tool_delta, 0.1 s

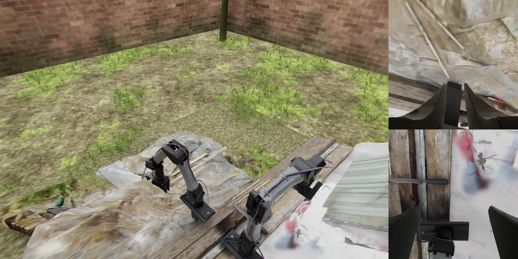R 502 897 638, 34 90 29, 66 0 -75, 87. L -189 1230 895, 6 98 -21, 43 16 89, 24. Camera 1310, 0 62 78, 100 0 0

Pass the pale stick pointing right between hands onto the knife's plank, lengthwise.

R500500500500500500500 L485453533501493477501
